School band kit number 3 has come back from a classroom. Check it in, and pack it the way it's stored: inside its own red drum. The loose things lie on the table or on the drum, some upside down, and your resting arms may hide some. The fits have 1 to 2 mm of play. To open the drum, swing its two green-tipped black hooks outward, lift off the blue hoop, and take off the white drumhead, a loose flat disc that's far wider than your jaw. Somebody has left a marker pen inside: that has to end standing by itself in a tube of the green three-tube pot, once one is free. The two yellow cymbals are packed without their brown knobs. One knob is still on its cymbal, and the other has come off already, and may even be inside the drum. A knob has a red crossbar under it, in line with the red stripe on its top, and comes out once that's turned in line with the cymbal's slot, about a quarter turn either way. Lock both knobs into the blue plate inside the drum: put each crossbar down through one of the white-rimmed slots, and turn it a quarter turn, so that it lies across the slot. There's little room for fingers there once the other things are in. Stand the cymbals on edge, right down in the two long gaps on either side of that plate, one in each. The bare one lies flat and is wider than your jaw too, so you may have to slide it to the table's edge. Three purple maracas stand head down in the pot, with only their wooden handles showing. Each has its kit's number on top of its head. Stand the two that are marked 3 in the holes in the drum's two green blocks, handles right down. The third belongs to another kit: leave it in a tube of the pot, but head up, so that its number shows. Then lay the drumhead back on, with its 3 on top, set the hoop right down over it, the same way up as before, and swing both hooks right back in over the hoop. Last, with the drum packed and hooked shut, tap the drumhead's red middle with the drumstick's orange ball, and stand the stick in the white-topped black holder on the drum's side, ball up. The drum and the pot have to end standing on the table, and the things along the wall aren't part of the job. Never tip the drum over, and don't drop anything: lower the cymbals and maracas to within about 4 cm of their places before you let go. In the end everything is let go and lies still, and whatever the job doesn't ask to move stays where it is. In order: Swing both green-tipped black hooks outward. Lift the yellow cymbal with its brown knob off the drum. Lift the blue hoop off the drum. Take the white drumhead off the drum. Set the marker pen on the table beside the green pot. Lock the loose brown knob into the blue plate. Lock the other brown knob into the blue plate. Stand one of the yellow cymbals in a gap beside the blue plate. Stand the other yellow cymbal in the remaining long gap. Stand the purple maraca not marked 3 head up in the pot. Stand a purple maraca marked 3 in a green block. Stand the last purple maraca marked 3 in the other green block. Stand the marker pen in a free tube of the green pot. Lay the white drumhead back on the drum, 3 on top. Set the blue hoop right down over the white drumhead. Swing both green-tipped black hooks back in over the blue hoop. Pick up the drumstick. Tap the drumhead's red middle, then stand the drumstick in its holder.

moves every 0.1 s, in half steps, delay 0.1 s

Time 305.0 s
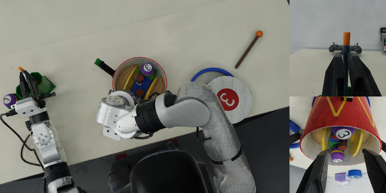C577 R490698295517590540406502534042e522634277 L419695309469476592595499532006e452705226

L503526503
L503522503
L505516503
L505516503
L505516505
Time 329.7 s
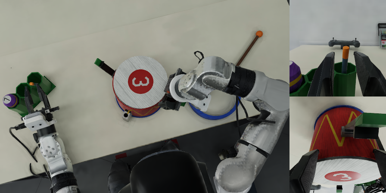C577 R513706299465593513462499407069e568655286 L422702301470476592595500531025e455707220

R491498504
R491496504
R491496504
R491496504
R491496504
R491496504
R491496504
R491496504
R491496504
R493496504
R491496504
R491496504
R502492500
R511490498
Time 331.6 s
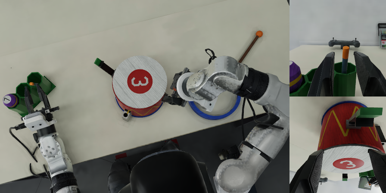C577 R517698301463591520455501411046e573651281 L422702301470476592595500531025e455707220

R564476480499532506493
R571508488496536507500
R571530494495536505500
R559556494492526500500
R549568493495516497500
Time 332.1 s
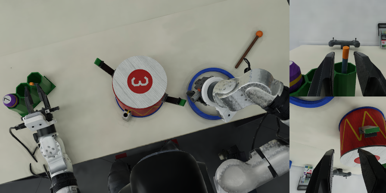C577 R531695300465588531431498427030e584649269 L422702301470476592595500531025e455707220

R540572489493508494500
R534576479492502490500
R523574473492498490500
R520572468490496489500
R517560471492496492500
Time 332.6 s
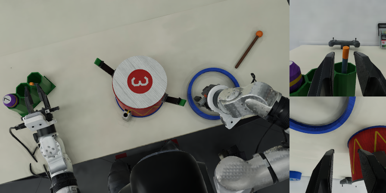C577 R537709299469590531426498432030e587651265 L422702301470476592595500531025e455707220

R514540477494496492500
R512534476493494494500
R508532473491494494500
R511534470490494491500
R511530472492496492500
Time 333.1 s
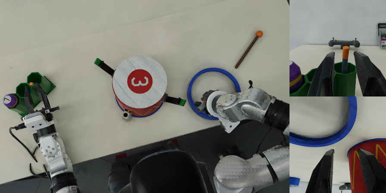C577 R538716297470591530427499432030e587652265 L422702301470476592595500531025e455707220

R512528474492496492500
R510528474491496494500
R510528474491494494500
R511528472491494494500
R510522476493496494500
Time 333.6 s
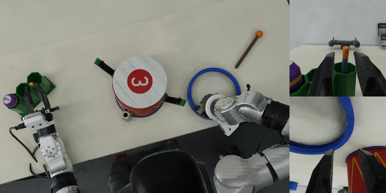C577 R539720295472592528428499431030e587654266 L422702301470476592595500531025e455707220

R509516478493496494500
R509512480493496494500
R509512480493496496500
R509512480491496496500
R509512480493498496500
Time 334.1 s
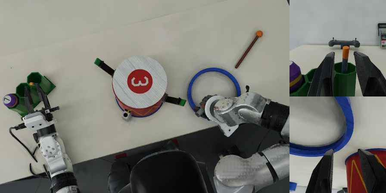C577 R539721294472592528428500430030e587654266 L422702301470476592595500531025e455707220

R508510483493498494500
R505506489
R503502495
hold
hold
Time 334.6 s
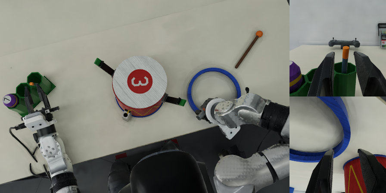C577 R540722292474593525429499429030e587654266 L422702301470476592595500531025e455707220

hold
hold
R500506502
R500514500
R498524500
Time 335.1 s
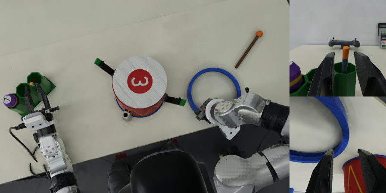C577 R540723291474593524429498429030e587655266 L422702301470476592595500531025e455707220

R500530502
R499528504
R501524504
R501514504
R501508504
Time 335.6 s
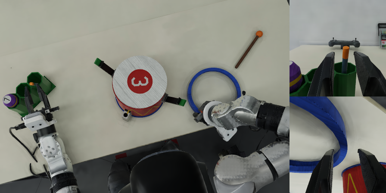C577 R539728291474594524429498429030e586657268 L422702301470476592595500531025e455707220

R501504504
hold
R500502500502500500470
R500502500502500500470
R500500500502500500484
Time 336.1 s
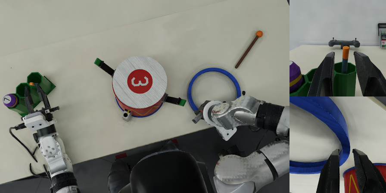C577 R539729292474593525429499430012e586658268 L422702301470476592595500531025e455707220

R500500500500498500492
R500500500500500500492
R500500500500500500492
R500492500
R500484500
R500470500
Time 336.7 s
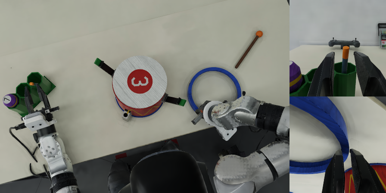C577 R540728292474593525429499430009e586657268 L422702301470476592595500531025e455707220

R497460497
R497458497
R495462495
R497476495
R497488495
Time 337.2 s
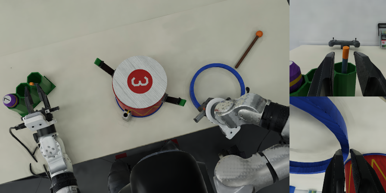C577 R540721292474593526429500430009e587654266 L422702301470476592595500531025e455707220

R497496497
R496496499
R496496499
R496496499
hold
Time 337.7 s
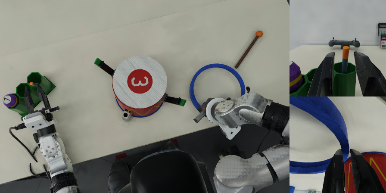C577 R540720292474593525429499430009e587653265 L422702301470476592595500531025e455707220

hold
hold
hold
R494476517506504499492
R488452532511508498492
R475424545516512500492
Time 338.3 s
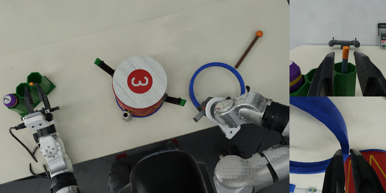C577 R539717293474593527429501430009e586653266 L422702301470476592595500531025e455707220

R469412552517516498492
R453406550517514498492
R444406546515514497492
R430414535511510498492
R421422528507508498492
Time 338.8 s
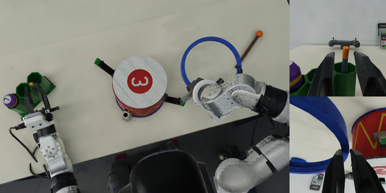C577 R528698304478587543424513436009e580650275 L422702301470476592595500531025e455707220

R421444514500504498492
R425462505496502499492
R431472498494500501492
R429480489493496502492
R426488482491492502492
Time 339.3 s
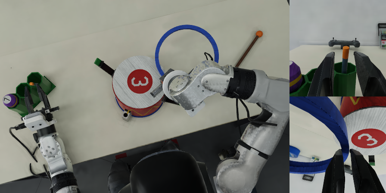C577 R510688305479588543427515434009e564646285 L422702301470476592595500531025e455707220

R426494476489490502492
R426500472487486503492
R431504469487486503492
R438506469487486503492
R454502477491490502492
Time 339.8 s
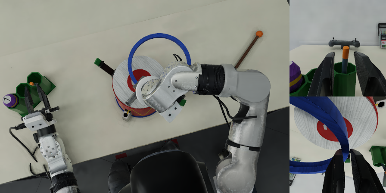C577 R495689298474591532435508425009e550645289 L422702301470476592595500531025e455707220

R465504483491492502492
R471508485493494502492
R473508485493494502492
R476508488495496503492e484498498
R479506493497496503492
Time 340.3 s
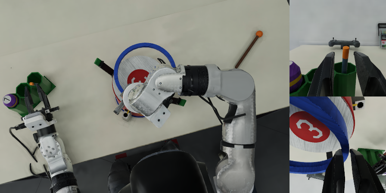C577 R488691293472593523441502420009e544646289 L422702301470476592595500531025e455707220

R484504498
R487504501501498502492
R489508502
R489510502500500502492
R491510502
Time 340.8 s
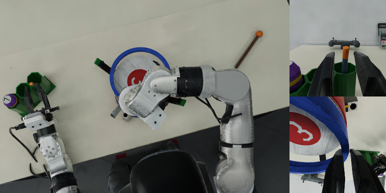C577 R486693291471593520443500418009e542647289 L422702301470476592595500531025e455707220

R493504502
R495500505
R495496505
R495496505
R495496505
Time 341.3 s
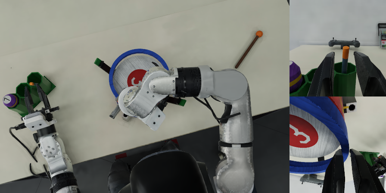C577 R485695290471594520443499418009e541648290 L422702301470476592595500531025e455707220

R497496505
R497496505
R497498503
hold
hold
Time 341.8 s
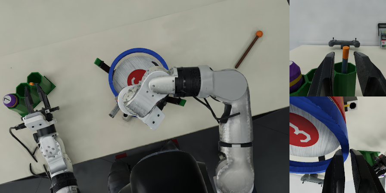C577 R485695291471593520442500418009e541648290 L422702301470476592595500531025e455707220

hold
R500498498
R501498496
R501500494
R503500495498500500492
R503504495
R503506495
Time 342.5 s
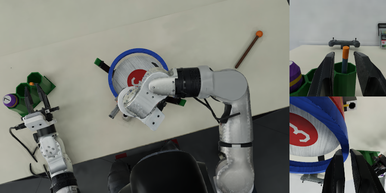C577 R485694291470593521443500418009e541648290 L422702301470476592595500531025e455707220

R503512495
R503518497
R503520497
R502520499
R502516499
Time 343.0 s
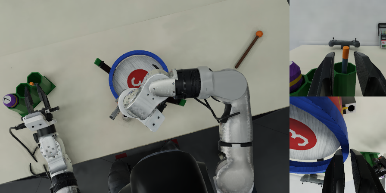C577 R485696290470593520442499418009e542649290 L422702301470476592595500531025e455707220

R502516499
R502516499
R503514497
R503510497
R502508499
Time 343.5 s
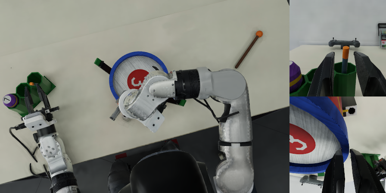C577 R485698290470593520443499418009e542650290 L422702301470476592595500531025e455707220

R502508499
R502508499499500498518
R502508499497500497518
R502504499499500498513
hold
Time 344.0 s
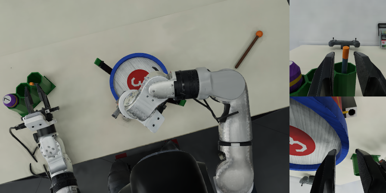C577 R485699290471593520442500418024e541650290 L422702301470476592595500531025e455707220

hold
hold
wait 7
R500484500 L515490495501508506475
R500468500498500501500 L531478491503516511475
R499458496491508502474 L547464491504528519487
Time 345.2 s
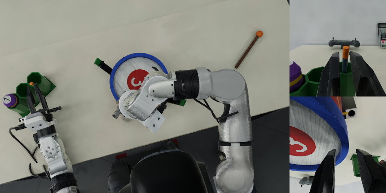C577 R485698290471594520443500418025e541650290 L423702300472475593596501530006e455706219

R497458495485514505474 L557454495505534524500
R497474487476522507488 L554456505498536524500
R497486485471528509500 L551460512494536523500
R500494484467532510500 L541468524488534524500
R502498482465534510500 L534474531482532522500
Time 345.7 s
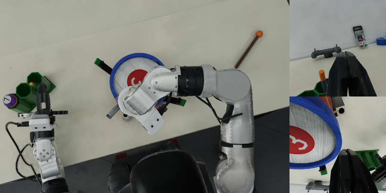C577 R485693287470595510433487427000e543647290 L433693301500474597598519505000e449702216

R505498481465534510500 L526482539477530519500
R507498481465534510500 L519490542473528516500
R511498482463534508500 L514498546468526513500
R514496483463534508500 L509506547464522512500
R519496482463534508500 L508512545460520511500
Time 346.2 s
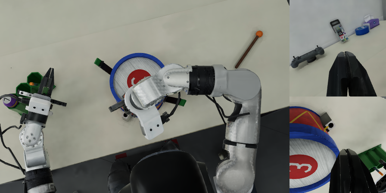C577 R488693284466594494418467452000e549650290 L439689311526494596592533477000e442695223

R521496482465534508500 L508518543461520509500
R525496483466532506500 L511522540457518506500
R528496486466532506500 L514524536458516504500
R532496487464534504500 L518526529456516504500
R534496488464534504500 L521528526456516502500
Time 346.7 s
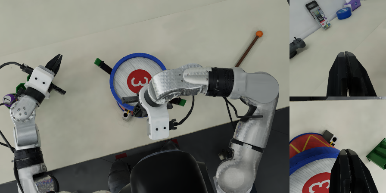C577 R494693281459589479411456485000e560652288 L444691320542523588584529453000e438686236

R538496488466534504500 L524530520454516501500
R542498489467534502500 L531530516455514499500
R544498490467534502500 L539532509455514497500
R546498490467534502500e554512466 L544530504457514498500
R549500493467534500500e555512460 L543526500462512497500
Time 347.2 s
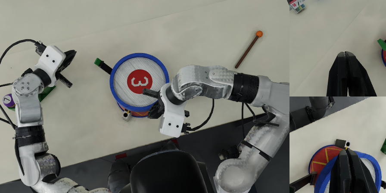C577 R503692279451582470413456521000e572653283 L453696325553548570576511435000e440680247

R550498496469534501500 L539522499468510496500
R553496500471534499500 L521512499480506497500
R555500501469536499500 L506502501492502500500
R555502501469536499500 L497492503
R557506501469536499500 L499488506
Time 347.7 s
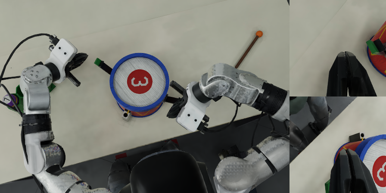C577 R515692280443576468423465554000e583653272 L459701325557559557571498430000e443677253

R554508507472538497500 L501486506
R553512511474540498500 L501486506
R547516518476542498500 L499490504
R541518518480540497500 L499494504
R525512514486528499500 L500494502
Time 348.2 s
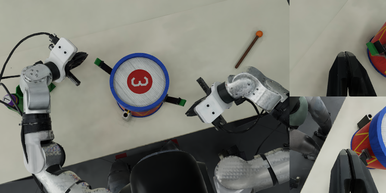C577 R527695282436571472442479579000e588651262 L459700325557559557571499430000e443677253

R517514516488528497500 L500496502
R510518517490528498500
R510520519490528498500
R507518512492522498500
R503516511494518499500
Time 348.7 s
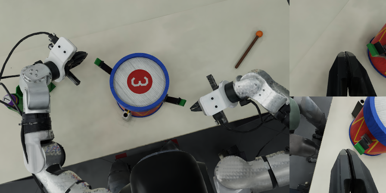C577 R530697286432570480458485590000e588650260 L458699325557559558572499430000e443677253

R502516511494518499500
R500516510494518499500
R500518508494518499500
R499514504494512499500
R502510500496506499500
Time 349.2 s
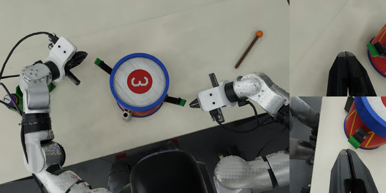C577 R529700289430570487469487594000e589650260 L458699326557559558572499430000e443677253

R502506499
R502504499
R502504499
R502504499
R502504499
hold
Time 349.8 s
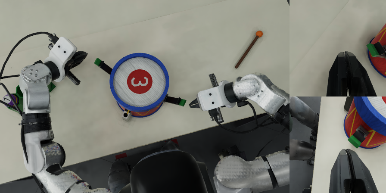C577 R529700289430570487470488595000e588650260 L458699326557559558572499430000e443677253

hold
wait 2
R490502508 L508502492
R480504514 L518502486
R470500522 L529500480
R464492528 L536494478
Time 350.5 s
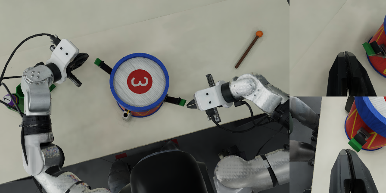C577 R527701289430570485470490595000e588651262 L460699324557559557571500430000e442678252

R462482528 L538486478
R460476528 L538482478
R463476526 L536482480
R468480523 L536486480
R474484521 L531492481
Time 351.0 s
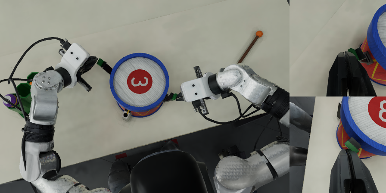C577 R519699294431571485469490595000e585653269 L467695321556559559572501431000e440678249

R482488516 L525496483
R484490515 L520500486
R487490513 L517502488
R487488513 L515502489
R491490510 L513502491
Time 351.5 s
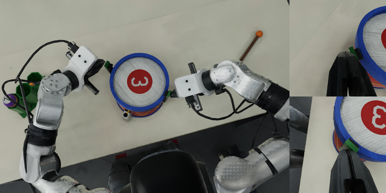C577 R516698295431571485470491595000e583654272 L472694318556559558572501430000e440679248

R494490509 L513502491
R494490509 L514504491
R494490509 L512504493
R494490509 L507504496
R494490507 L503504497
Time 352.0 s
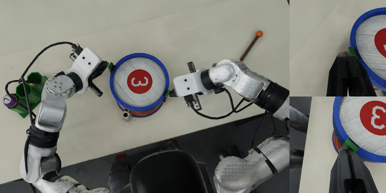C577 R516698296432571485470492595000e583654273 L474693317556559558571501430000e440679248

R494492507 L501506496
R494492507 L503504497
R495494505 L502504499
R496494501
R496496499 L502504499
